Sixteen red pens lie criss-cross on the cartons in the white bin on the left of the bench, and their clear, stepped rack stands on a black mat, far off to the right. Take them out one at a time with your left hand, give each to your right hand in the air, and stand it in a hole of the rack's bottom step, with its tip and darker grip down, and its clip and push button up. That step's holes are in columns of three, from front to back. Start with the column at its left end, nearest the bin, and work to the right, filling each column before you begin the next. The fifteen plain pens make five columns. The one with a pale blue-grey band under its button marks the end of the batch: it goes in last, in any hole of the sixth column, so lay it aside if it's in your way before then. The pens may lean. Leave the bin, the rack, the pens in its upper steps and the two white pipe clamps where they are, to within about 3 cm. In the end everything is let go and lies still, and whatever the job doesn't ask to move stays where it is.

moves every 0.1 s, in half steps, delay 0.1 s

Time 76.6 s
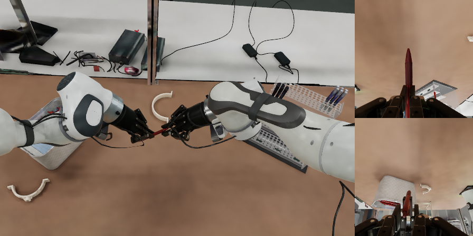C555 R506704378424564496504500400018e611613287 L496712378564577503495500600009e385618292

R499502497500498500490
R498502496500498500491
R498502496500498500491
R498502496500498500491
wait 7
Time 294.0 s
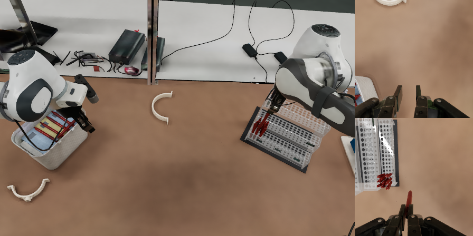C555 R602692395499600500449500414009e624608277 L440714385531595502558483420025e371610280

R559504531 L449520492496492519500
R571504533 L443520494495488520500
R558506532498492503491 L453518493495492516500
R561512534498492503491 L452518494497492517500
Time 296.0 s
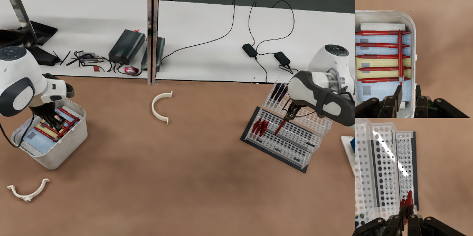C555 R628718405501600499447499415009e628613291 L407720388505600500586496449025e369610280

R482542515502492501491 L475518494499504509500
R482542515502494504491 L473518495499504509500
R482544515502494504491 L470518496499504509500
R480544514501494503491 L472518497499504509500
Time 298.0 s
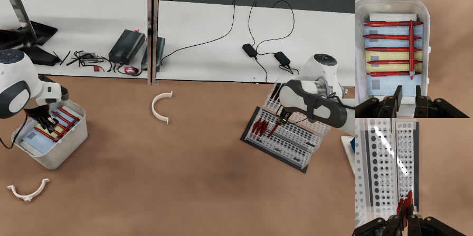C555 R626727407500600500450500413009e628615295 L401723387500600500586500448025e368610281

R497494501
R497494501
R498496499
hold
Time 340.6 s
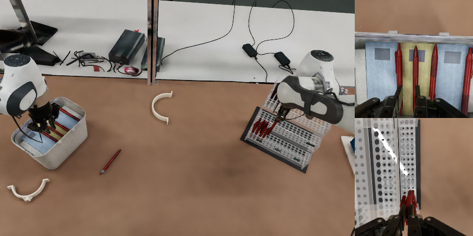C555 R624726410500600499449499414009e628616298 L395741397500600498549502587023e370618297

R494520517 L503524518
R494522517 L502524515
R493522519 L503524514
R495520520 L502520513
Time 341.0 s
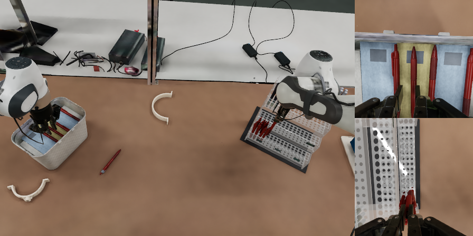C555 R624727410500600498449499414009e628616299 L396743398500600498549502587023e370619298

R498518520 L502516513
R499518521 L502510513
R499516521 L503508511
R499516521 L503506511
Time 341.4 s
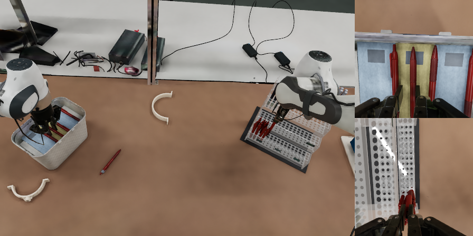C555 R623727410500600498449499414009e627617299 L396744398500600498549502587023e370620299

R499516521 L503506511
R500512516 L502506508
R498508511 L501506505
R498500503 L502504501
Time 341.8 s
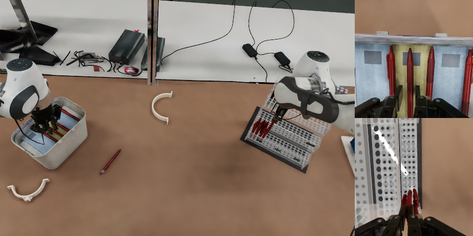C555 R623730413500600499449499414009e628618301 L396745400500600500550500587023e370620299

R498496499
R498494496
R499494495
R500496493
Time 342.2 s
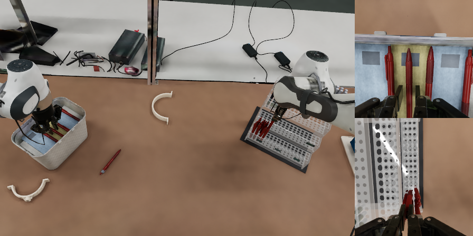C555 R623730414500600499449499414009e628618302 L396745400500600500550500587023e370620300

R501496494
R501496494
R501496494
R501496494
R501496494
R501496494
R502506497503500499491 L498498499500500500477
R502516501 L498498499500500500477
R503528499 L498498499500500500478
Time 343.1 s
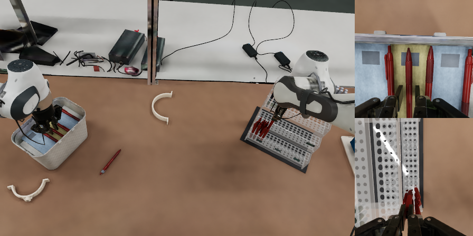C555 R623730414500600499449500414009e628618302 L396745400500600500550500587016e370620300

R501536498 L498498499500500500492
R501538498 L498498499500500500492
R501538498 L501498498500500500492
R502536501
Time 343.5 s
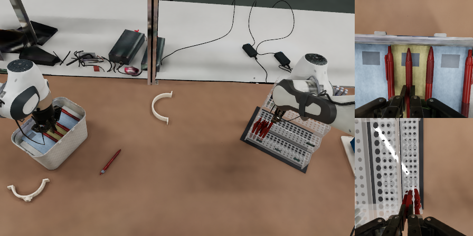C555 R623732413501600500449500414009e628618302 L396745400500600500550500587009e370620300

R502536501
R502538501499500502491
R501536503
R502532504
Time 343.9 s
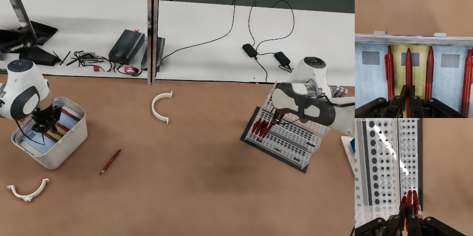C555 R623734412500600500449500414009e628619302 L396745400500600500550500587009e370620300

R500528504
R500524504
R500522504
R500522504
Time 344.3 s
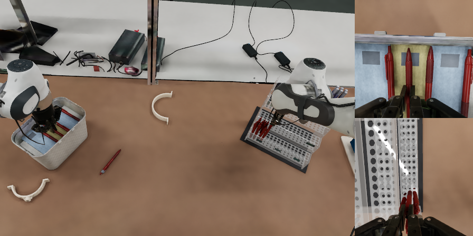C555 R623736412500600500449500414009e628619303 L396745400500600500550500587009e370620299

R500522504
R500520504
R500514504
R500506504
hold
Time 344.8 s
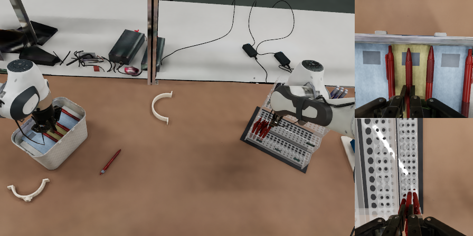C555 R623739412500600499449499414009e628620304 L396745400500600500550500587009e370620299

R500494504
R500494504
R501494503
R501494503
R499494502
R499496502
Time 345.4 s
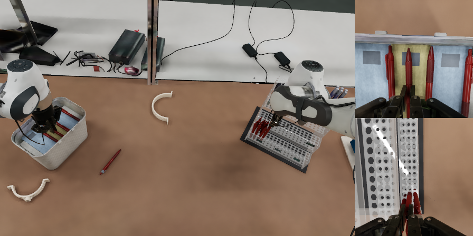C555 R623739413500600500449500414009e628620304 L396745400500600500550500587009e370620299

hold
hold
hold
R498498499498498499535 L500470500
R499498497498500499535 L500440500
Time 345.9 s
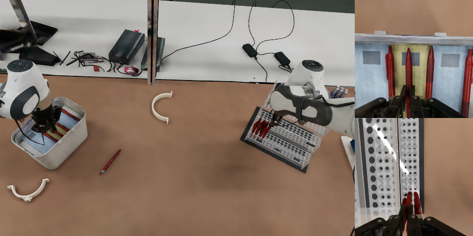C555 R623739413500600500449500414009e628620304 L396745400500600500550500587009e370620299

R499498497498500499535 L498440499
R499500497498500499523 L501422498
R498500496498500499511 L504414498
R498500496 L507418500
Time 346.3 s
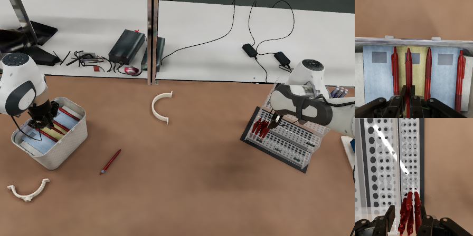C555 R624738413500600500449500414044e628620304 L395735399499600502550499587009e370617294

R490466494 L538418495497496493492
R482428491 L567420489497494489492
R460414485500498504500 L591440485496490484492
R442412477500496507500 L600456481496486479492
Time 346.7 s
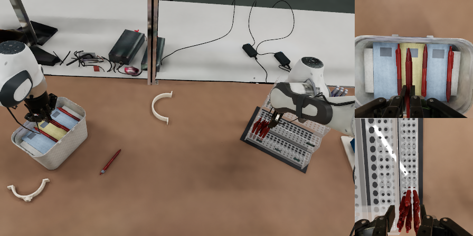C555 R621733413500600498450499413044e627619302 L400723398500600503549498587009e370614289

R428422468501494510500 L597470482495482478492
R445450471502496508500 L568484487494486483492
R440464468502492513500 L566488488493484480492
R436472464501490517500 L573488488495484478492
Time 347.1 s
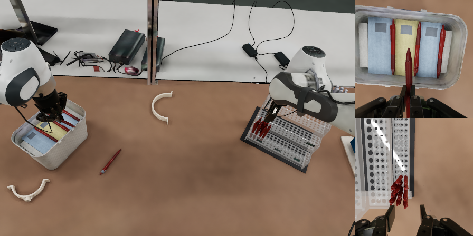C555 R612723411496600499452497412044e625616298 L411720396507600502545495589009e372613287

R425472457501486522500 L585486486496482476492
R447478461501490514500 L569486490497484482492
R443476459502490515500 L573488490497484482492
R436474455503488518500 L578490491496482479492
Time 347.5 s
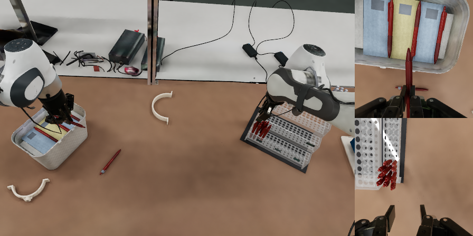C555 R601719408485599498459492409044e625615295 L421718393515599501539493592009e372613287

R424472452504486521500 L587490487497482475492
R446478458502490515500 L568492492498484480492
R444478457502490515500 L569494490498484480492
R439478454504490516500 L574494489496482479492
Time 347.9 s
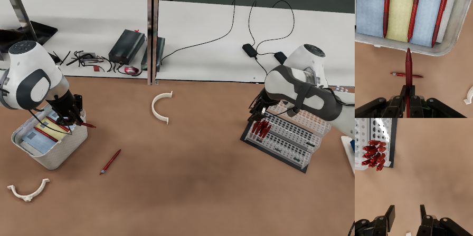C555 R590715405475597498466489407044e624613292 L430717392523597501532491594009e374613286

R427474451505488519500 L586492484496482476492
R448480459503492514500 L568492487497484482492
R446480458505492515500 L570492488495484481492
R441478458504490516500 L574492489495482481492
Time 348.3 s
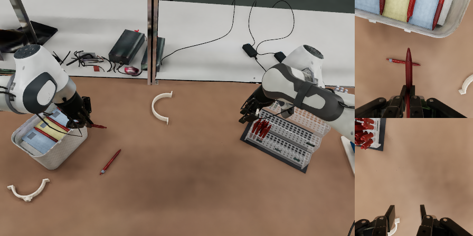C555 R579711401466594497473487405044e623612289 L440716389530595502526490596009e375613286

R429476455507488520500 L584490488495482478492
R449482460505492515500 L568494492495486481492
R448482459506492513500 L571494491493484480492
R443480459507492516500 L575494491495482478492
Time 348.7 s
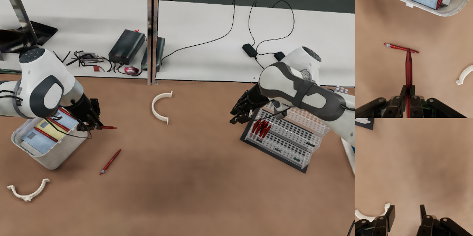C555 R568708397457590496481486403044e622611287 L450715387536593502520490597009e376613285

R431476456508492519500 L585494490493480477492
R452484464506494513500 L569498495493484480492
R449484465508494514500 L571498494492486481492
R444482464510494515500 L576498497492484479492
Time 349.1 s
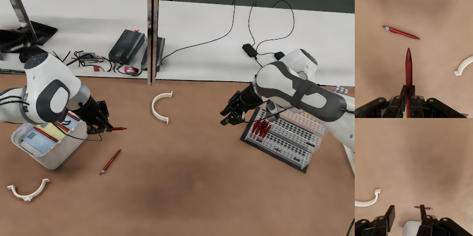C555 R558704393449586495487486402044e621611285 L458714384543590502515490598009e377613285

R434480463510494518500 L589498495491482476492
R454488468509496512500 L573500499492484479492
R451488468511496513500 L575502499491484480492
R447486468511496516500 L580500499490484478492
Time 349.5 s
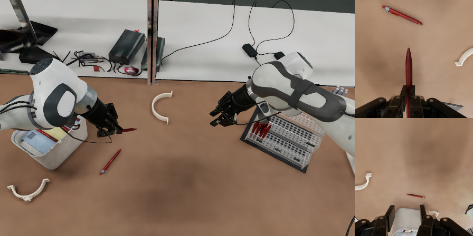C555 R547701390441580494494488401044e620610284 L468713382549587503509492599009e378613285

R435482465512496519500 L590498498488482477492
R455490470510498511500 L574498500491486480492
R452492471510498511500 L576498501491486480492
R446492470511498513500 L581496505491486480492
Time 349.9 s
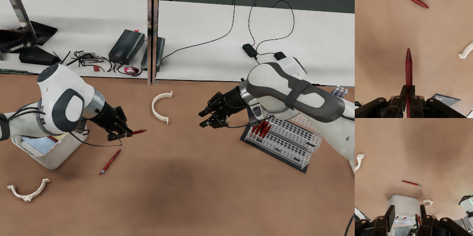C555 R536697386432573493501492400044e619610282 L478713379556583503503494600009e380614286

R435492468513498517500 L591494503490484478492
R455500473510500511500 L576494509491486480492
R453508474509502508500 L574494509491490483492
R446514477508502507500 L569494513492490486492
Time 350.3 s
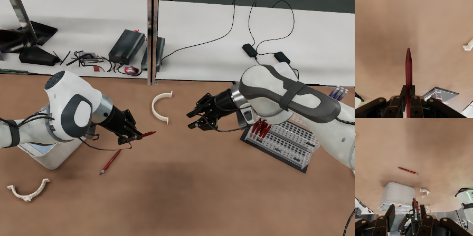C555 R526694382426567493505495400044e618610282 L486712377560580503499496600009e382615287

R435516477509502508500 L571492514492490486492
R450520482507502504500 L562492514493492489492
R457534490 L549496515493492489492
R463544499 L534496521495494490492
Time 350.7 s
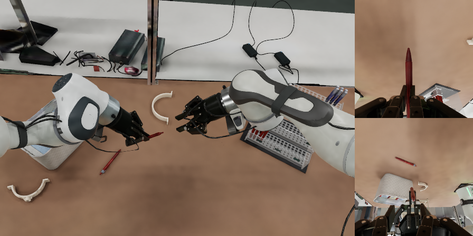C555 R515693378423564494507499400044e616610281 L492711375561579503498498600009e383616289

R466550505501506498500 L524498522495494492492
R468550506501506498500 L522498522495494492492
R476540509 L523498521495494492492
R479534511 L521500520495494492492
